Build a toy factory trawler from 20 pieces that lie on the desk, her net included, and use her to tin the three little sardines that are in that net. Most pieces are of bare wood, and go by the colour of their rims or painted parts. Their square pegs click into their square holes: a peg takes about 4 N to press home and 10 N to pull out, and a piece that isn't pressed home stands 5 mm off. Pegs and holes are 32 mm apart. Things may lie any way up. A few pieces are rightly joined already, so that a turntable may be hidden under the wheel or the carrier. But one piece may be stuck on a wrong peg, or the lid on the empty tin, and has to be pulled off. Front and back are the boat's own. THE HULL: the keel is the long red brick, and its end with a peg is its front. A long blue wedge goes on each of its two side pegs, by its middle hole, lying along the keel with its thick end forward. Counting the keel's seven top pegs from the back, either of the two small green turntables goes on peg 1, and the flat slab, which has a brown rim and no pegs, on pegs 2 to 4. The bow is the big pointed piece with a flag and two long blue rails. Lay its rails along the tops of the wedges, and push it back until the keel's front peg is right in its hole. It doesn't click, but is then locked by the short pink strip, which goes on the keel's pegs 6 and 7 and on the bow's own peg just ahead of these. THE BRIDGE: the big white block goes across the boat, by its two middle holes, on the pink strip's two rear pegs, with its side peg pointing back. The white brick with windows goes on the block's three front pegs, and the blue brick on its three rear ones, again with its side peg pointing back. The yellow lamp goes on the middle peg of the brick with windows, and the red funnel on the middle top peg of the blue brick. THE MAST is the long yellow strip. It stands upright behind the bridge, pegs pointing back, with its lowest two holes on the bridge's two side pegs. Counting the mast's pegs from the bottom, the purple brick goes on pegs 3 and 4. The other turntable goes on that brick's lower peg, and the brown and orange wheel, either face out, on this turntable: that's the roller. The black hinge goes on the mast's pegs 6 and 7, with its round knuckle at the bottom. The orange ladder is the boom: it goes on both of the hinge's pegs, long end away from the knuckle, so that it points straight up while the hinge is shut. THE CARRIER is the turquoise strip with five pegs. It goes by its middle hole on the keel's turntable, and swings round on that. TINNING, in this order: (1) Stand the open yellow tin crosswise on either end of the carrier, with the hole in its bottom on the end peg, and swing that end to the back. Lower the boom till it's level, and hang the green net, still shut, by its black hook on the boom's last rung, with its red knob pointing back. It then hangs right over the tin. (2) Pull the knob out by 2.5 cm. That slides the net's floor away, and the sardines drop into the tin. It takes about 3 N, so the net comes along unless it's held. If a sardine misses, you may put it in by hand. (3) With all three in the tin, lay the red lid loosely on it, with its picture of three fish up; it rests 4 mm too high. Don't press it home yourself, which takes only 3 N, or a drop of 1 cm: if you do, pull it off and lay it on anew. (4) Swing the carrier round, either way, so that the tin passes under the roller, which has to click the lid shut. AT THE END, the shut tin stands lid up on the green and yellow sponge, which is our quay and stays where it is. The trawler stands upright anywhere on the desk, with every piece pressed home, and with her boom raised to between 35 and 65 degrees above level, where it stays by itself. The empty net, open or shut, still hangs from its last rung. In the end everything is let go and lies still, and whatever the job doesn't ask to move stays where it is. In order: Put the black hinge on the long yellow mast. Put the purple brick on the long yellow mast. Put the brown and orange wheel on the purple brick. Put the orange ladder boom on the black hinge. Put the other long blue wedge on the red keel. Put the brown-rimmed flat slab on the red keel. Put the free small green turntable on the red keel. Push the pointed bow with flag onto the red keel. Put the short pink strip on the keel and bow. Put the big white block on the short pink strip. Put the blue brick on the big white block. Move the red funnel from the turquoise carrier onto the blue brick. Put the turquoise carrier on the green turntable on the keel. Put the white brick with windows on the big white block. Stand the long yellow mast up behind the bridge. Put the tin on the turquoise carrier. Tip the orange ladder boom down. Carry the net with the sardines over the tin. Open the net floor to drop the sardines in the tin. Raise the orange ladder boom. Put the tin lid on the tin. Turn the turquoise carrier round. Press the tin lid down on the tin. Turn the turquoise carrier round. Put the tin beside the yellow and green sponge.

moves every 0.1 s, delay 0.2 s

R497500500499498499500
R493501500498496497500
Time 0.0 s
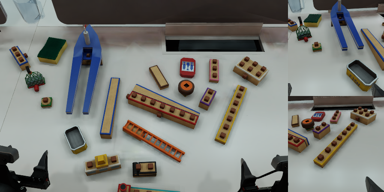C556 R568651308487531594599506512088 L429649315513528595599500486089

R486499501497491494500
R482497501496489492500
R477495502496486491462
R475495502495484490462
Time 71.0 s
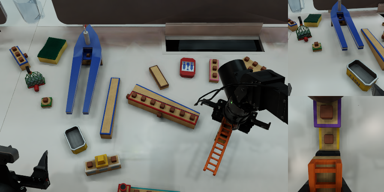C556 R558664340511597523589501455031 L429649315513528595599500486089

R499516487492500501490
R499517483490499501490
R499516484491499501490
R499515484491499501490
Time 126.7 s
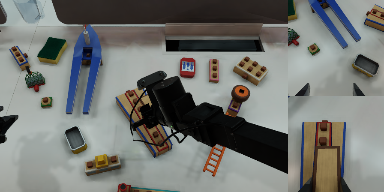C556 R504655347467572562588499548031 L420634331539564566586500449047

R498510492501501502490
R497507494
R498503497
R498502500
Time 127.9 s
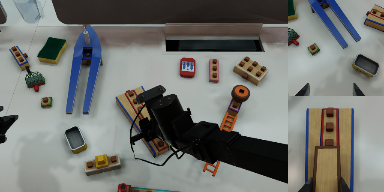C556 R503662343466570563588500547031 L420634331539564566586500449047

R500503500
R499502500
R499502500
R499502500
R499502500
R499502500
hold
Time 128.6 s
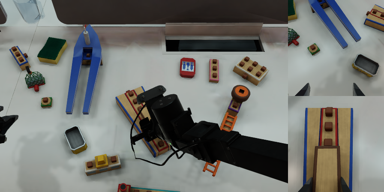C556 R503663343467570563588499547031 L420634331539564566586500449047

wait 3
R500501500500501500490
R500502499
R500503499
R501503500
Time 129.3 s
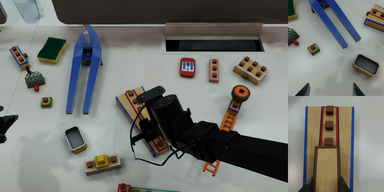C556 R503663343467571562588499548031 L420634331539564566586500449047

R502502500
R502501500
hold
hold
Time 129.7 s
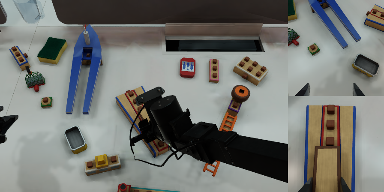C556 R503664342467571562588499548031 L420634331539564566586500449047

hold
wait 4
R501500498
R502501497500501501490
R501502497
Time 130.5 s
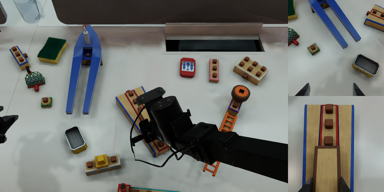C556 R503664342467571563588499547031 L420634331539564566586500449047

R500502498
R500502498
R501502498
R501503498
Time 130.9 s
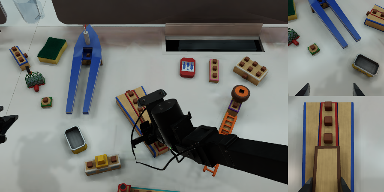C556 R504665342467570564589500546030 L420634331539564566586500449047

R501504498
R501505498
R501505498
R501506498
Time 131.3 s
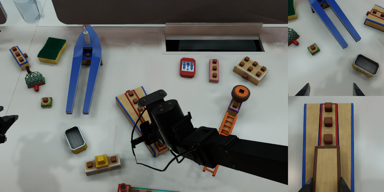C556 R503665342467569564589500546030 L420634331539564566586500449047

R501507498
R501507499
R500507499
R502513497496499497490
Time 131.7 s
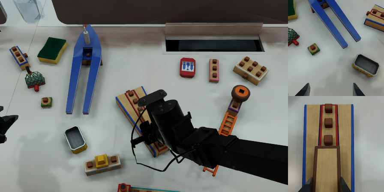C556 R503665342466568565589500546030 L420634331539564566586500449047

R504518495494499496490
R507523490492498494490
R511529484489498493490
R514536478486498491490
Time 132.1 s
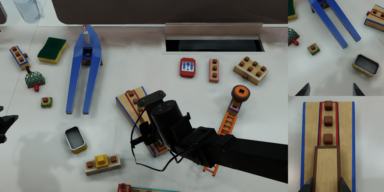C556 R503666342467570564589500546030 L420634331539564566586500449047

R518543473483498489490
R522548467481497487490
R526554461478497485490
R525550463480497485490
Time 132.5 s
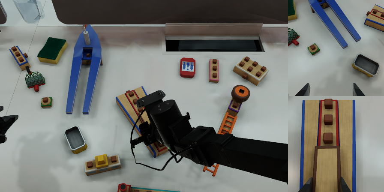C556 R503667342467571563589500546030 L420634331539564566586500449047

R525548464480498486490
R524548464480498486490
R525548464480498486490
R525548464481497486490
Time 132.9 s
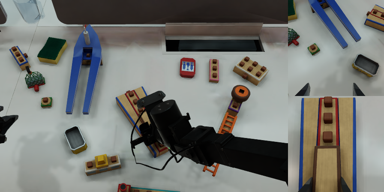C556 R503668342468571562589500546031 L420634331539564566586500449047

R525548464481497486490
R525548464481498486490
R524548464480498486490
R520539471484498489490
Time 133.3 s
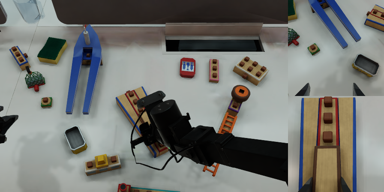C556 R503668342467571562589500546031 L420634331539564566586500449047

R515531479488498491490
R510522485492499494490
R507514491495499496490
R503505496498499499490
R499497502502500501490
R499498501
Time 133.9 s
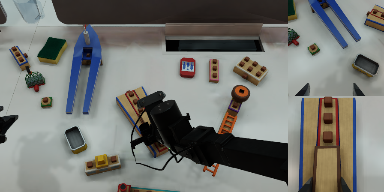C556 R503668342467571562589500546031 L420634331539564566586500449047

hold
hold
hold
R500499501500500500521
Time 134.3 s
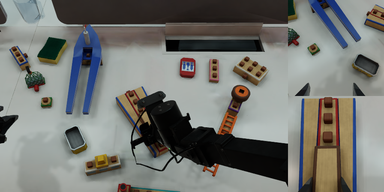C556 R503668342467571563589500546031 L420634331539564566586500449047

R500499501500500500521
R500499501500500500518
hold
hold
hold
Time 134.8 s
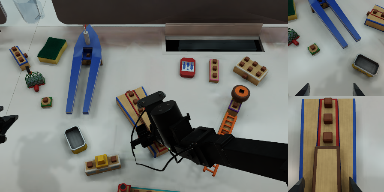C556 R503668342467570563589500546050 L420634331539564566586500449047

hold
hold
hold
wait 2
R503495494 L500502503498498501500
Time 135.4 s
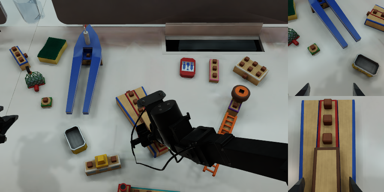C556 R503667342467570563589500546050 L420634331539564566586500449047

R505490489 L500504506496496500500
R511482483 L500506511494493501500
R516478479 L499508515492491502500
R515484483 L498506513494492502500
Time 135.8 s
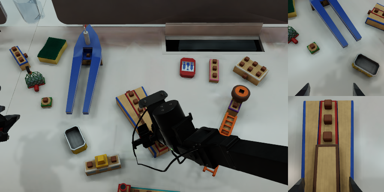C556 R505663339467570563588500547050 L420635332537567564588498452047

R521487487 L497507513494491502500
R529488488500500499500 L498507515493490502500
R533484489 L498509518491489503500
R521491493 L497505512494492502500
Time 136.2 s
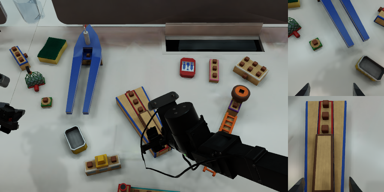C556 R513656334467570564589500546050 L421639337529574560592495461047

R521493494500497500500 L498506511494492502500
R528492493 L499508513493491502500
R534488494 L499511515491490503500
R521493495 L498508509493492502500
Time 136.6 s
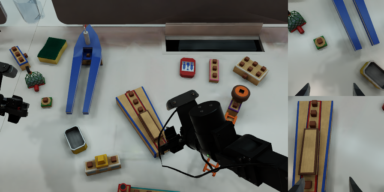C556 R522652332466569564589500546050 L421641342523579557595495469047

R522495495500497500500 L498508510493492502500
R528493495 L498510513492491502500
R535490496 L499512515490490503500
R521495495 L498508509493492502500
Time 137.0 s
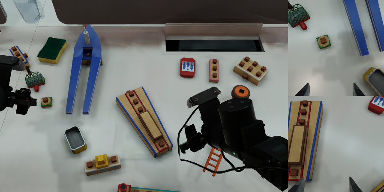C556 R533647331465568565588500547050 L421644347516584551597495478047

R521496495500497500500 L498509509493492502500
R527494496500496500500 L498512512492491502500
R534491497 L499516515491489503500
R520494497500497500500 L498511508493492502500
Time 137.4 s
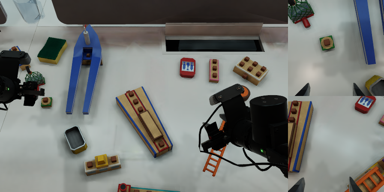C556 R544643331465567566588500547050 L421648352510589544599495488047

R519492497501496500500 L498511509493492502500
R526491498501496501500 L498513512492492503500
R533489499501497501500 L499518514491491503500
R519493498500497501500 L498513507494493502500
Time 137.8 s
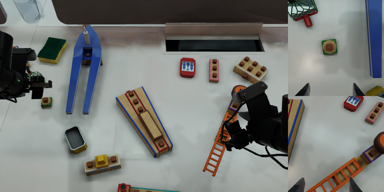C556 R555640330465566566588500548050 L421653358504593537600496498047

R515494497500496501500 L497512505495494502500
R516495497500496501500 L498512505495495503500
R518494498500496501500 L499514505495495503500
R513496498500496501500 L499511503496496503500
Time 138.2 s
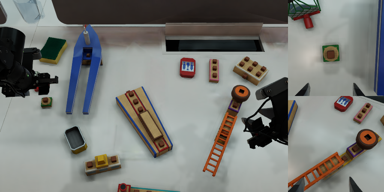C556 R567636330464565567588499548050 L421659362500596529600498507047

R509497498500497501500 L497507502497496502500
R506498498500497501500 L497506501498498502500
R505498499500497501500 L498506500
R504498499500497502500 L498505500
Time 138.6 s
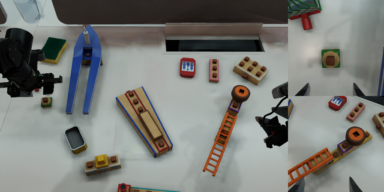C556 R572635330463565566587499549050 L421663363498597525600500510047

R504498499 L498505501
R504497499 L498506501
R502498499 L498506500
L497503499
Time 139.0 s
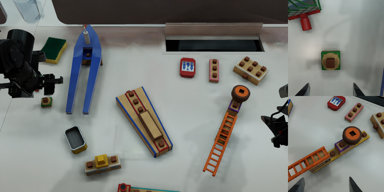C556 R574634330462565566586499550050 L421664364497597525600500510047

R498500500500499501500 L497500500501500501500
R497500500 L497500500
R497500500 L498500500
R498500500 L498499500
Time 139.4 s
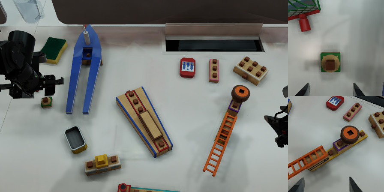C556 R575633329462565566586499550050 L421665364497597525599500510047

R498500500 L498499499
R498500500 L498499499
R498500500 L498499499
R498500500 L498499499
R498500500 L498499499
R498500500 L498499499
R498500500 L498499499
L499498499
hold
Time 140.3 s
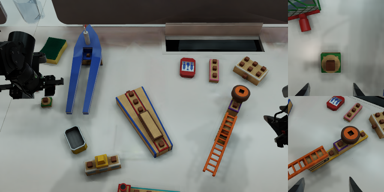C556 R575633330462565566586499551050 L421665364497597525599500510047

hold
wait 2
L499506501
L499511503
L499518506499501499500
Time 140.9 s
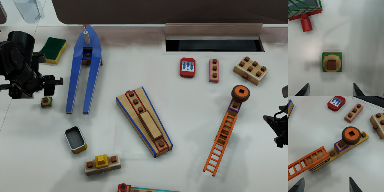C556 R575633329461565566586499551050 L421665364497597526599501510047

L499523506
L500521505
L501516505
L501514504
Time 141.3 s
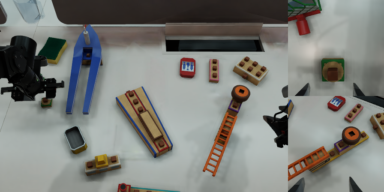C556 R575633329461565566586500551050 L420672366497597525600501510047

L501513503
L501512503
L501510502
L501510502
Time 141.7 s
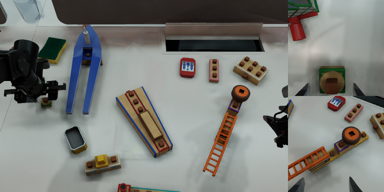C556 R575633329461565566586500551050 L420675367497597525600501510047

L501510502
L501508501
L501504500
L502502500
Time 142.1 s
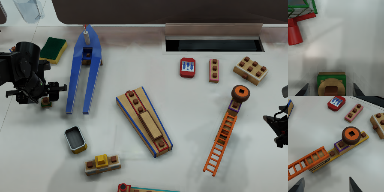C556 R575633329461565566586500551050 L420677368497597525600501510047

L502502500
L502502500
L502502500
L502502499
L501502499
L501502500
L501502500
L501502499
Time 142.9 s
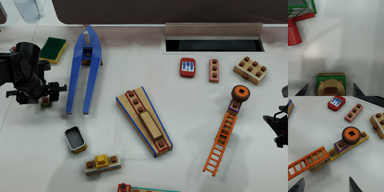C556 R575633329461565566586500551050 L420677368497597525600500510047

L501502500
L501502500
L501502500
L501502499
L501502499
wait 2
L501501500500500500460
L501501500500500500460
L500501500500500500466
L500501500500500500470
L500501500500500500470
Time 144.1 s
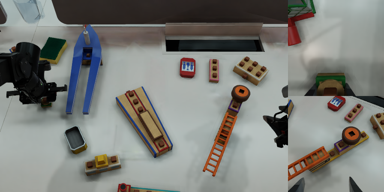C556 R575633329461565566586500551050 L420677368498597525600500509030

L500501500500500500470
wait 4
L500494500
L500487500
L508475496500499500490
L515464492500498500490
L530461486500496500490
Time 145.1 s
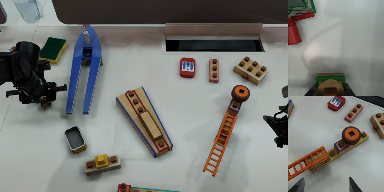C556 R575633329461565566586500551050 L421676367498597525600500509030

L538464480500494500490
L539473478499494500490
L533479480500494500490
L528484482499494501490
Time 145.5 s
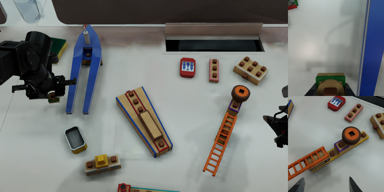C556 R575633329461565566586500551050 L435662362498597525599499512030

L528485482500494501490
L531485482500494501490
L531485483500494501490
L530487482500493501490
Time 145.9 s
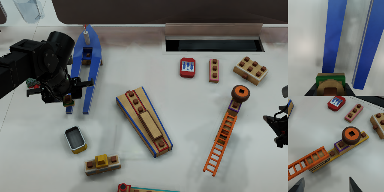C556 R575633329461565566586500551050 L447658355497597524598499517030

L530487482501493501490
L530487483501494501490
L531488484501494501490
L530490483500493501490
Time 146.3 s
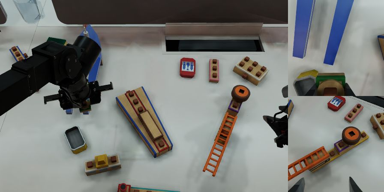C556 R575633329461565566586500551050 L460655348495597524597499523030

L530494482500493502490
L530495482500494502490
L531495483500494502490
L530495484500494501490
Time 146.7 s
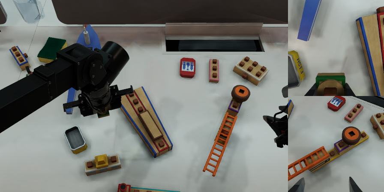C556 R575633329461565566586500551050 L472653343494597524596499527030

L530497483500493502490
L530498483500493502490
L530499483500494502490
L529500484501494502490
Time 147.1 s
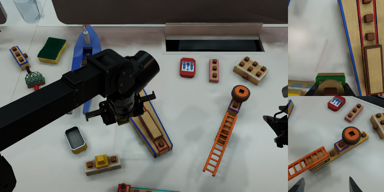C556 R575633329461565566586500551050 L485652337493597523595499533030

L529502484501494502490
L530503484501494502490
L529506485500494502490
L526509487500494502490
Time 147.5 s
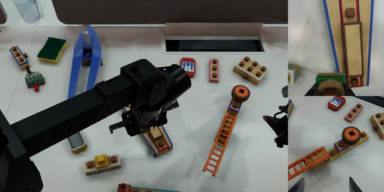C556 R575633329461565566586500551050 L501654330491597523592500538030

L521510489501494502490
L510505493501496502490
L505506498502497502490
L503508502502497501490
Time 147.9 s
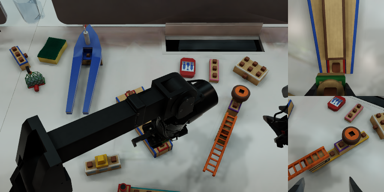C556 R575633329461565566586500551050 L510658325490597521590500543030

L505511502502498501490
L505509501
L502505501
L499503502
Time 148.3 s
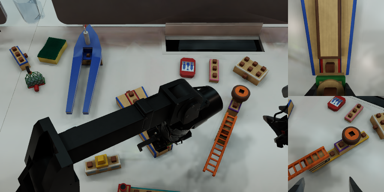C556 R575633329461565566586500551050 L512662325489597522589500545030

L497503503
L496505503
L496505504
L494501503
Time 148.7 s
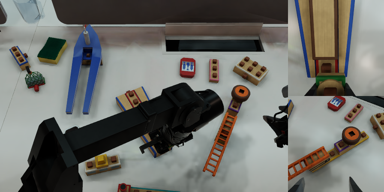C556 R575633329461565566586500551050 L513664325489597522589500545030

L493499502500499502490
L493496502
L495495501
L496496500
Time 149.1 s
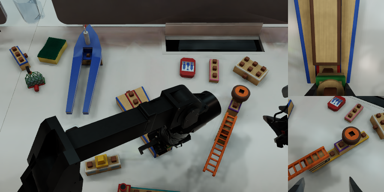C556 R575633329461565566586500551050 L512666326489597522589500546030

L497496500
L497496500
L497496500
L497496500
L497496500
L497497500
L497497500
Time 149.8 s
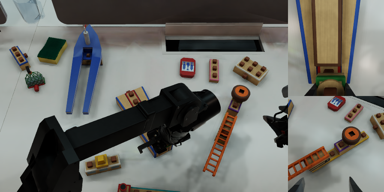C556 R575633329461565566586500551050 L512666326488597521589501546030

L497498500
L497498500
L497497500
L498497500
L498497500
L498497500
L498497500
L498497500
L498497501
L499497501
L500498501
L499498500
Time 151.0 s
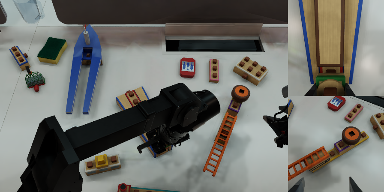C556 R575633329461565566586500551050 L511666326487597521589502546030

hold
hold
hold
hold
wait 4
